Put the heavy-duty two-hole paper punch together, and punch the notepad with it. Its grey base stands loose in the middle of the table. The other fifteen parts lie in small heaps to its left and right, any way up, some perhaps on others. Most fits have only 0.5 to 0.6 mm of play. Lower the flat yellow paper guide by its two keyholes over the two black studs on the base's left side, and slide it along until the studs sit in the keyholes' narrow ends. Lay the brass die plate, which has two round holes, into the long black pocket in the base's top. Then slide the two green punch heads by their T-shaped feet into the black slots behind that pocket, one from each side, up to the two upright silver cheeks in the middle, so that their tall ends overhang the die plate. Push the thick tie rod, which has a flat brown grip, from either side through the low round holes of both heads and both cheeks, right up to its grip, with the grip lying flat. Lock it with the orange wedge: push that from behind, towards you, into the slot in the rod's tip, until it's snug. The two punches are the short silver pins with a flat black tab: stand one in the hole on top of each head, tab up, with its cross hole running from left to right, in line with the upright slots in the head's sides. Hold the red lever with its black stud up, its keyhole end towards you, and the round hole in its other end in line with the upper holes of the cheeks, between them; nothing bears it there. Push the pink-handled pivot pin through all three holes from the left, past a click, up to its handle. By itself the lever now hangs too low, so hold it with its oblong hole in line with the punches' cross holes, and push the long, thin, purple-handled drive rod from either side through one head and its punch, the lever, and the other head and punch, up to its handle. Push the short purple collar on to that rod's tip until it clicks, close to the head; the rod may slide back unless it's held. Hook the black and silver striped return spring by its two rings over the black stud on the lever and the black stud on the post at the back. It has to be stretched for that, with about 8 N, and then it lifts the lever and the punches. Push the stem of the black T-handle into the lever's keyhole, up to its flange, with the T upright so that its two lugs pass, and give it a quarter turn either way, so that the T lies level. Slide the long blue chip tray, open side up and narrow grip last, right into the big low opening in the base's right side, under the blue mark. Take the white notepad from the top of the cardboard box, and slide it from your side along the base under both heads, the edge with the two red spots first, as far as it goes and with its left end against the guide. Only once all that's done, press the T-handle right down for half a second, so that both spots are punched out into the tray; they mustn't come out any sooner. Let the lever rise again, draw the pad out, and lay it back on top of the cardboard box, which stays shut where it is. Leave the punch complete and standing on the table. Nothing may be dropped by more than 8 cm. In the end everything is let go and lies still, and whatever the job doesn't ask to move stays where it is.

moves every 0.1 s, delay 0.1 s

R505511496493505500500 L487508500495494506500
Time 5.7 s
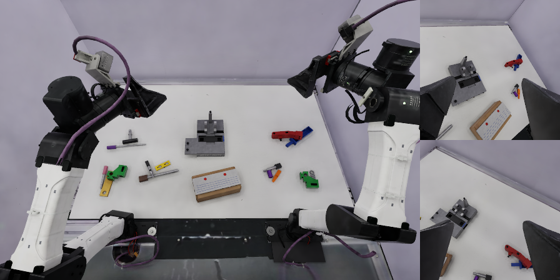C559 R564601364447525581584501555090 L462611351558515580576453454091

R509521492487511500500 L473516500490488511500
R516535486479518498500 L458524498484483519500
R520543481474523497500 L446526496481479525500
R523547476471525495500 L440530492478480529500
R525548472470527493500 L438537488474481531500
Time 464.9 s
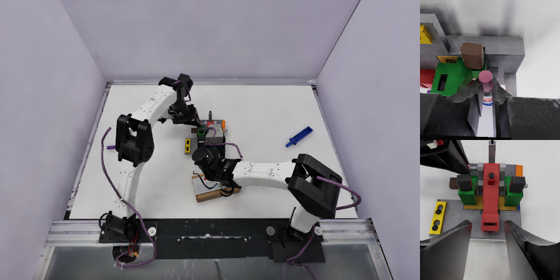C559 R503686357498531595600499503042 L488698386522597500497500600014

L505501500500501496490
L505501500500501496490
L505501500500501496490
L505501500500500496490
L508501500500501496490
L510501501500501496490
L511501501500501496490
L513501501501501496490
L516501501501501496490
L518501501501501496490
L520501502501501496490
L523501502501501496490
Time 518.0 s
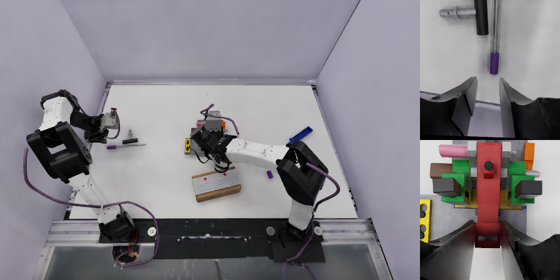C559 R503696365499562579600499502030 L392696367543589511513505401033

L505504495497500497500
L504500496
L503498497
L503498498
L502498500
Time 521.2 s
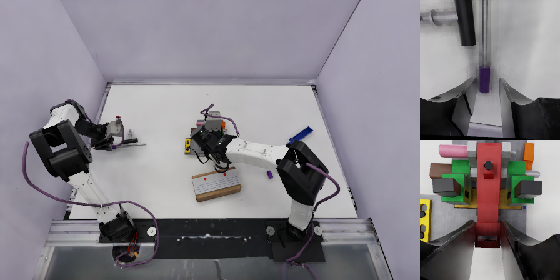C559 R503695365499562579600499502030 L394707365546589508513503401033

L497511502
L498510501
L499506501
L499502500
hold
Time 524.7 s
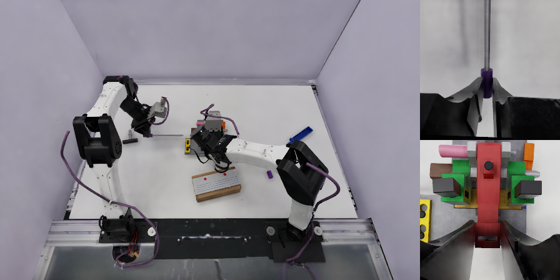C559 R503695365499562579600499502030 L439694372547586483503479402014

L534514505498499495490
L535513503498501495490
L528511503499501495490
L522509504499500495490
L513508504499499495490
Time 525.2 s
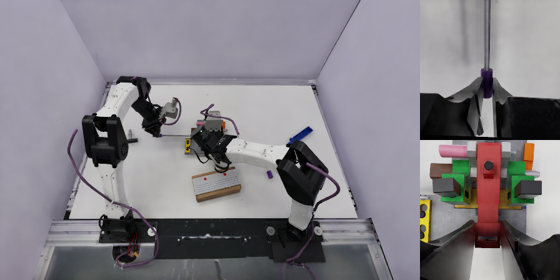C559 R503695365499562579600499502030 L448695372546587482502478402014

L509507505499498494490
L508506505499499494490
L508506505499499494490
L507506504499499495490
L505505504499499496490
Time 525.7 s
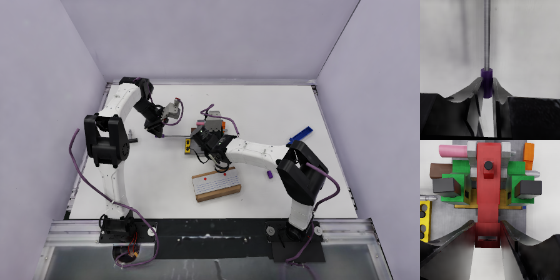C559 R503695365499562579600499502030 L450696372548586481502478403014

L503503504
L501500503
L500498503
L499497503
L499497503
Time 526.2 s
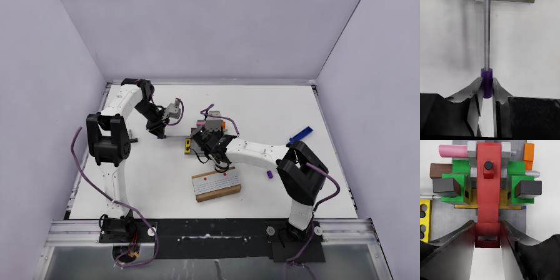C559 R503695365499562579600499502030 L451698373551584480502476403014

L499497502
L499498501
hold
hold
L501497500499501500490
L504494500
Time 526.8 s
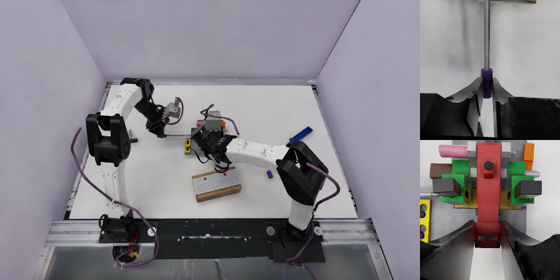C559 R503695365499562579600499502030 L451697373551584481502477403015

L504495499
L504498495497501500490
L504501493496501501490
L505501493496501500490
L505501494497501500490
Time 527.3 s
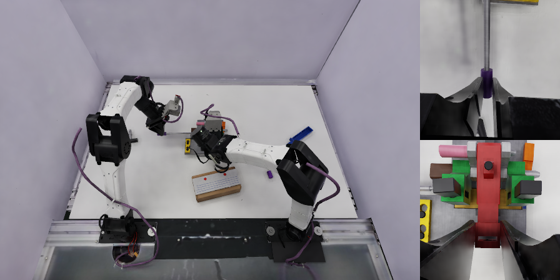C559 R503695365499562579600499502030 L452696375551584482502478402015

L505501494497501500490
L505501494497501500490
L505501494497501500490
L505501494497501500490
L505501494
L504501495
L504500496
L503500497
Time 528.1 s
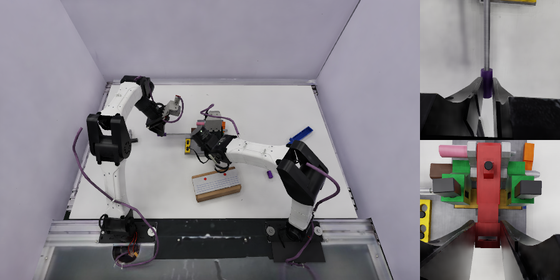C559 R503695365499562579600499502030 L452696374551584481502476403015

L502500499
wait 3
L500500501
L501499500
L502499500
L502499500
L503499500
L503499500
L503499500
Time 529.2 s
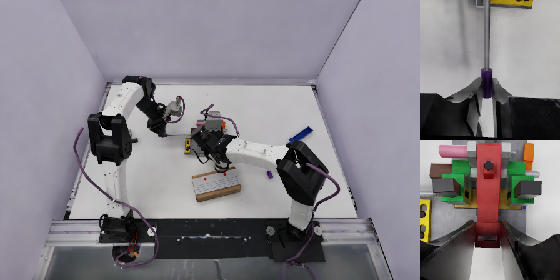C559 R503695365499562579600499502030 L453696373551584479502475403015

L503499501
L502499501
L502499501
L502500501
L503500501
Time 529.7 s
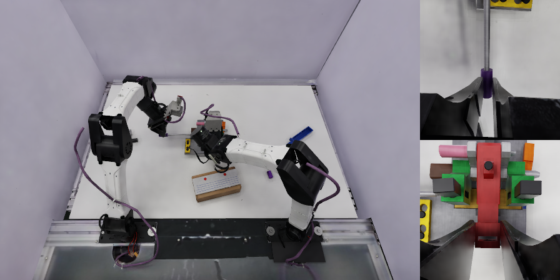C559 R503695365499562579600499502030 L454696373551584479502475403015

L503500501
L502501501
L501501501
L501502502
L500502502
L501502502
L501503501
L501503501
L501503501
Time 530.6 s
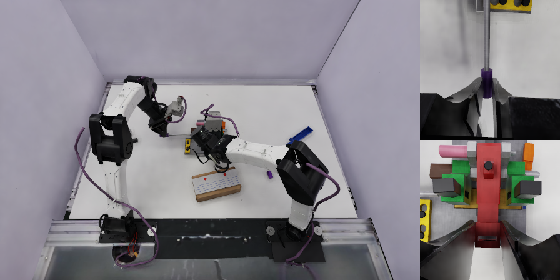C559 R503695365499561579600499502030 L454696373551584480502475403015

L500504500
L500504499
L500504499
L500504499
L500504499
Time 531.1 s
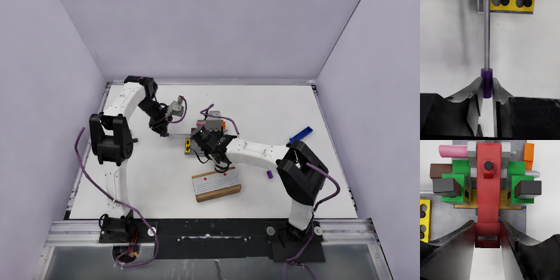C559 R503695365499561579600499502030 L455696374551584480502476403015

L500503499
L500502499
L502501499
L505500499
L507499499
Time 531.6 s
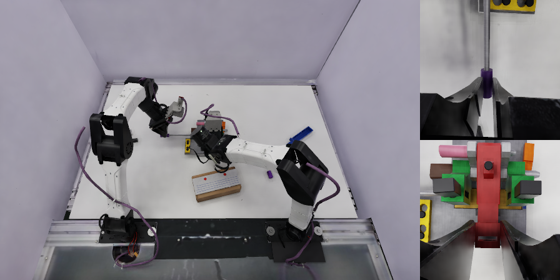C559 R503695365499561579600499502030 L455697374551584480502476403015

L508498499
L507498500
L507497500
L505497501
L504497501
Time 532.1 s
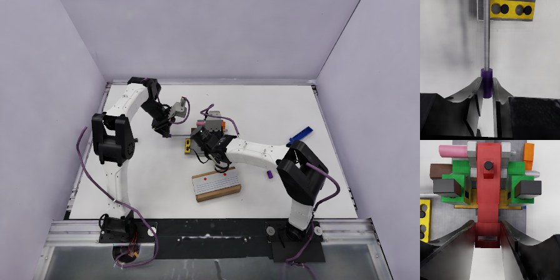C559 R503695365499561579600499502030 L457697373550584480502475403015

L502497501
L501497501
L501497501
L501497501
L501497501
L501497501
L501497501
L501497501
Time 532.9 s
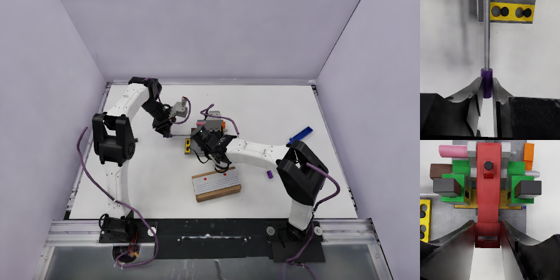C559 R503695365499561579600499502030 L458697374550584480502476403015

hold
hold
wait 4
L502500500
L505500500
L508500500
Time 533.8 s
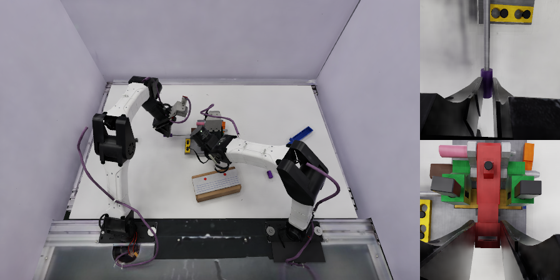C559 R503695365499561579600499502030 L458696374551584480502476403015

L509500500
L510500501
L510501501
L511501501
L509501501
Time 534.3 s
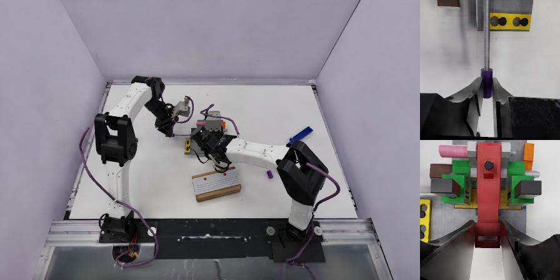C559 R503695365499561579600499502030 L461696373551584479502475403015

L509501501
L510501501
L511501501
L510501501
L511501502501500499490
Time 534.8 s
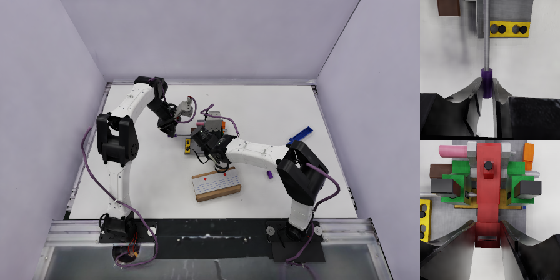C559 R503695365499561579600499502030 L463696373550584479502475403015

L514501502
L517501502
L517501502
L520501502
L523502502501502497490
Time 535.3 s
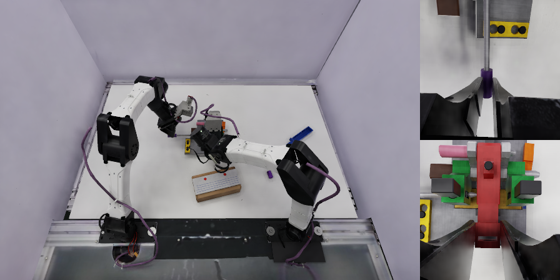C559 R503695365499561579600499502030 L463696373550584479504474404015

L526502502502502497490
L526502502502502497490
L529503503502502496490
L531502503502502496490
L532502503502502495490
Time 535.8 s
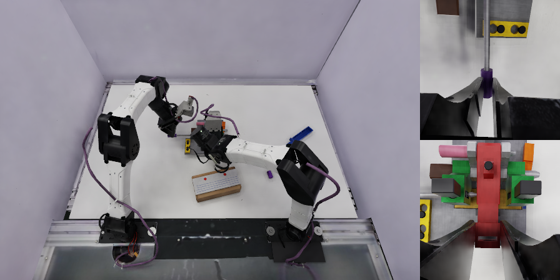C559 R503695365499561579600499502030 L463696373548585478505473404014

L532503503502502494490
L532502503503502493490
L500500500500500500490
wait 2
L503500501
L506500501501501498490
L509499502501501497490
L512498501501501496490
L514498502501501495490
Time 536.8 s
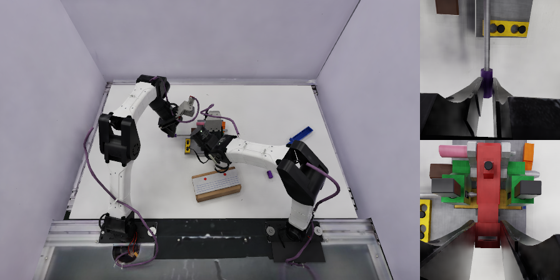C559 R503695365499561579600499502030 L463696373547586478505473404014

L517497502502501493490
L520496502502502492490
L520496502502502492490
L519496501501501492490
L519496500501501493490
L519496500501501493490
L519496500501501492490
L519496501501501492490
L519496501501501493490
L519496501501501493490
L523496500501502493490
L526496500501502493490
L526496500501502493490
L529496500501502492490
L531496500502502492490
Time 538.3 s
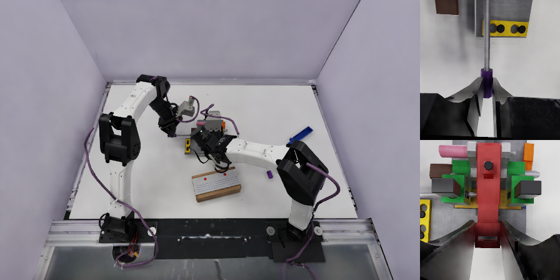C559 R503695365499561579600499502030 L463696373547586478505472404014

L534496500502502492490
L537496500502502492490
L536496500502502492490
L536496500502502492490
L536496500502502491490
L536496500502502491490
L536497501502502491490
L536497500502502491490
L536496500502502491490
L536496500502502491490
L533497500501502492490
L530497500501501493490
L529497500501501493490
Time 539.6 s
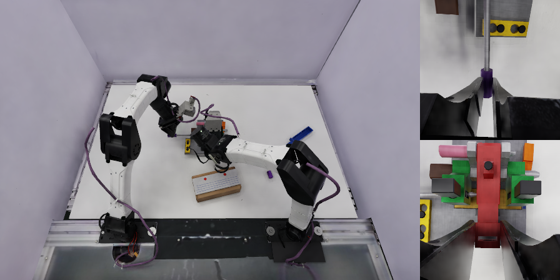C559 R503695365499561579600499502030 L463695373545586478505472404014

L526498500501501494490
L523498500501501494490
L520498500501500495490
L521498500501500495490
L521498500501500495490
L521498500501500495490
L521498499501500495490
L521498499501500495490
L521498499501500495490
L521498500501500495490
L521498500501501495490
L521498500501501495490
L524497499501501494490
L527497499501501493490
L527497499501501493490
L527497499501501493490
L526497499501501493490
L526497499501501493490
L527497499501501493490
L527497499501501493490
L526497499501501493490
L526497499501501493490
L526497499501501493490
L519499499501502493490
L513500499501502493490
L509502499501502493490
L509502499501502493490
L506503499501502493490
L504504500501502494490
L501504500501501494490
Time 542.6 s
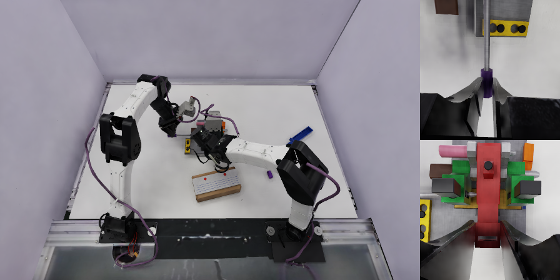C559 R503695365499561579600499502030 L463696373545586478505472404014

L499503501502501495490
L497503503502501495490
L496502503503501496490
L495502504503502497490
L495502504503502497490
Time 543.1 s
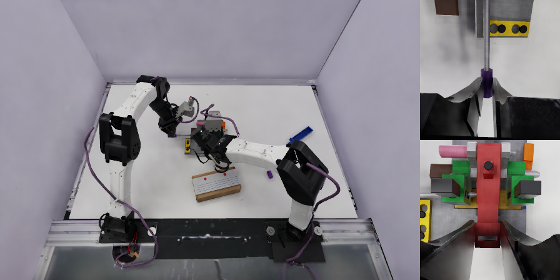C559 R503695365499561579600499502030 L463696373547585478503473404014

L495501503503501497490
L496501503502501498490
L496501502
L496501501
L496501502
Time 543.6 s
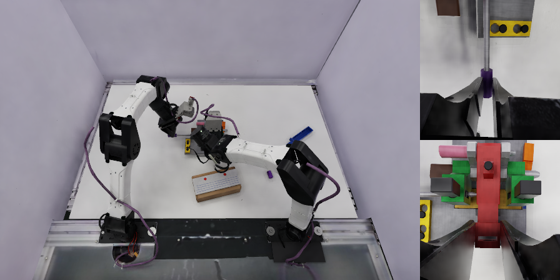C559 R503695365499561579600499502030 L463697374547585478502474403015

L497501501
L497500500
L497500500
L497499500
L497498500
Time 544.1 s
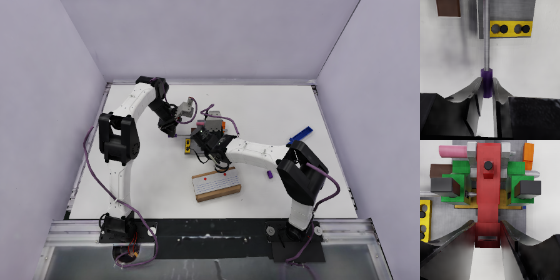C559 R503695365499561579600499502030 L463697374549584478500475403015

L497498500
L497498500
L497498500
L498498500
L498498500
L498498501
L498498500
L498498501
L498498501
L498498501
L498498501
L498498501
L498498501
L498499501
L498499501
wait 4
L499501500
L500501500
L501501500
L503500499
L503500499
L503500500
L504500499
L504500499
L505500500
L505500500500501500490
L505500500
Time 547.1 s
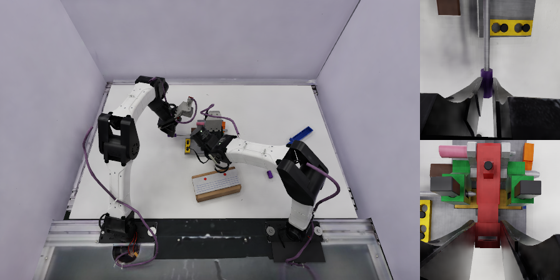C559 R503695365499561579600499502030 L463697374549585479501475403014

L506500500
L506500500
L505500501
L504500501
L504500502
L505500502
L504500502
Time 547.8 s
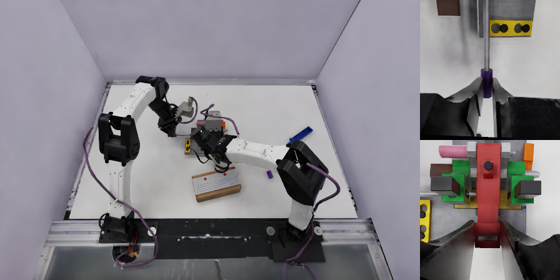C559 R503695365499561579600499502030 L463697374548585479501475403014

L504501501
L505501501
L506502501
L506502501
L509502501
L511502501
L513502501
L515502501
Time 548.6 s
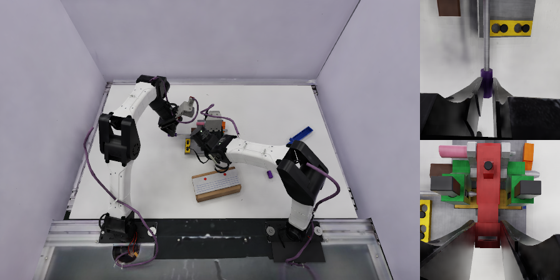C559 R503695365499561579600499502030 L463696374547586479501476403014

L515503502
L515503502500501497490
L515504502500501496490
L515505502500501496490
L515505502500501495490
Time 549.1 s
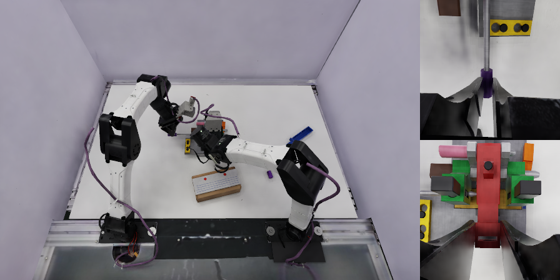C559 R503695365499561579600499502030 L463695374545587479502476403014

L515505502500501495490
L514505502500501495490
L514505502500501495490
L517504501500501494490
L520504501500501493490
L521503500499502493490
L524503500499502492490
L527502499499502490490
L527502499499502490490
L527502499499502490490
L527502499499502490490
L527502499499502490490
L527502499499502490490
L527502499499502490490
L527502500499502490490
L527502500499502490490
L527502500500503490490
L530502499500503490490
L533502499500503490490
L534502499500503490490
L536502499500503490490
L538502499500503490490
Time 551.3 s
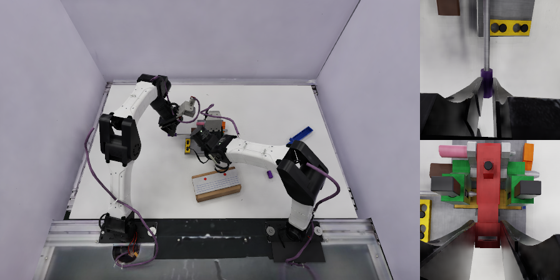C559 R503695365499561579600498502030 L463695374545587479503475403014

L538502500500503489490
L538502500500503489490
L538503500500504488490
L538503500500504488490
L538503500500504488490
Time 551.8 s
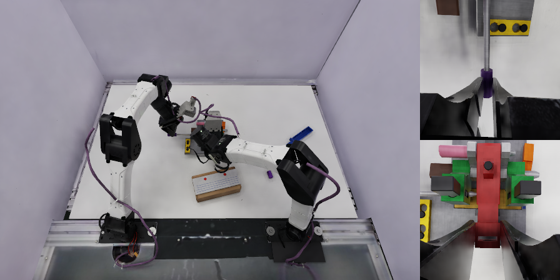C559 R503695365499561579600498502030 L463695373543588479504475403014

L538503500500504488490
L538503500500504488490
L538504500500503487490
L538504500500503487490
L538504500499503487490
L535504499499503488490
L532505497498503490490
L530505496498503491490
L530505497498503490490
L530505497498504490490
L530505497498504490490
L530505497498504490490
L530505497498504490490
L530505497498503490490
L530505497498503490490
L530505497498503490490
L532505495497504489490
L534504492497505489490
L534504492497505489490
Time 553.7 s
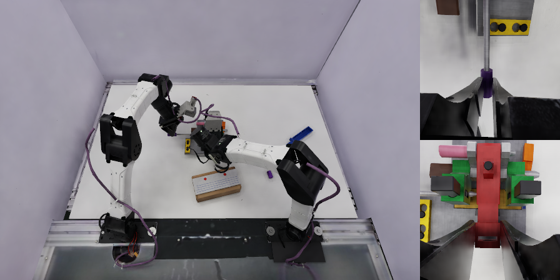C559 R503695365499561579600498502030 L463695373542588479504475403014

L534504493497505489490
L534504493497505489490
L534504493497504489490
L534504493497505489490
L534504493497505489490
L534504493497505489490
L534504493497504489490
L524505493497504491490
L517506493497504492490
L512507494498503493490
L511507494498503493490
L508508495498503493490
L505507497498502493490
L504506497498502493490
L502506498498501493490
L499506499498501493490
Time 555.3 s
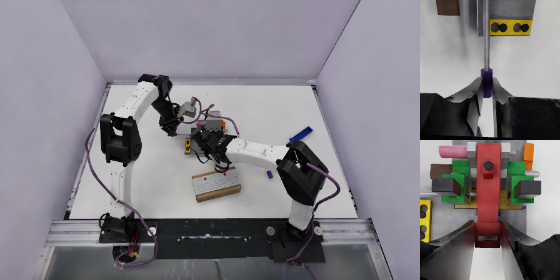C559 R503695365499561579600499501030 L463695374542588479503476403015

L499506499498501493490
L499506499499501493490
L496506500499500493490
L496505500498500493490
L496504500499500494490
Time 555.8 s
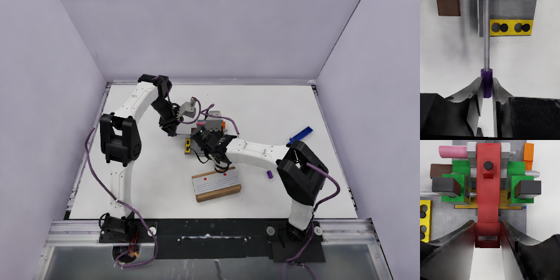C559 R503695365499561579600499501030 L463696374544588480502477403015

L496504500499500494490
L497504500499500494490
L497504499498500495490
L497504499498499495490
L497504499498499496490
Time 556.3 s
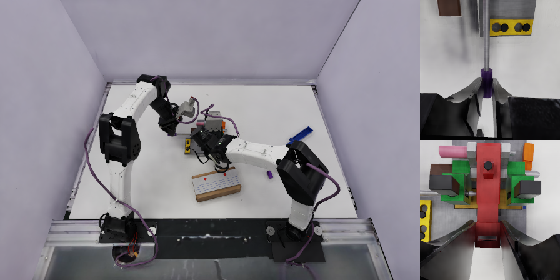C559 R503695365499561579600499501030 L463696374546586479500477403014

L498504499
L498503500
L498503500
L498503500
L498503500
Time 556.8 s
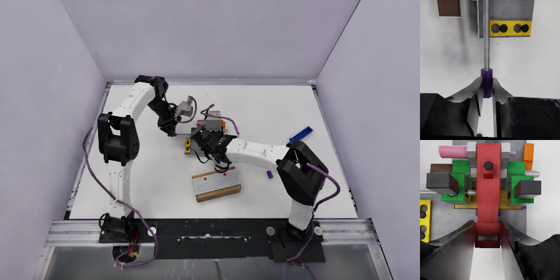C559 R503695365499561579600499501030 L463696374550584479500476403014

L498503500
L498503500
L498503499
L498502499
L498502500
L499502500
L499502500
L499501500
L499502500
L499501500
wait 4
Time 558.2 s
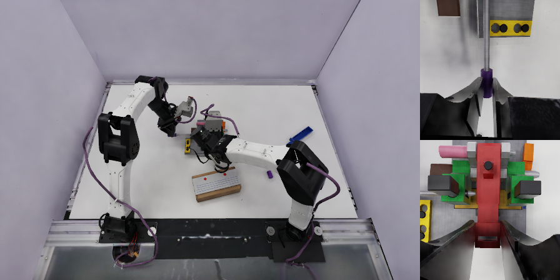C559 R503695365499561579600499502030 L463697374549584478500475403014

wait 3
L500500500
L501500500
L503501499501501500490
L503500499
L504501499
L504500499
L505500499
L506500499
L506500499
L506500500
L507500500
L507500500
L506501500
L506500501
L505500500
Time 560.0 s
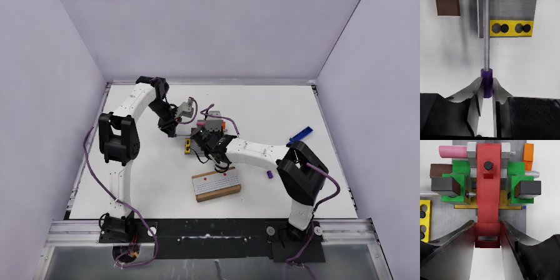C559 R503695365499561579600499502030 L463698374548585479501475403014

L504498500
L504498500
L505497500
L506497500
L508497501
L510497501
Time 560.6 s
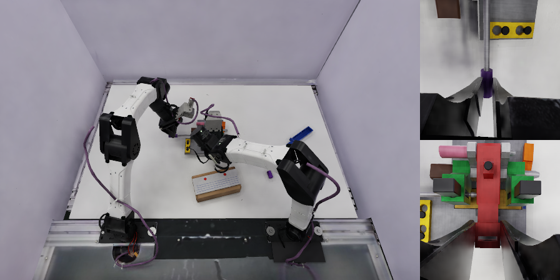C559 R503695365499561579600499502030 L464698374548585479501475403014

L511496502
L512496502
L511496502
L510496503
L510496503
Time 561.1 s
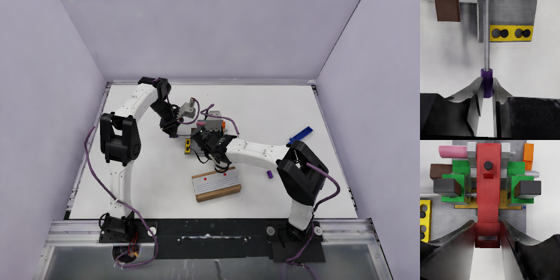C559 R503695365499561579600499502030 L464698374548585479502475403014

L510496503
L509496503
L509496503
L509496503
L508497502501500497490
L507498502500500496490
L507498502500500496490
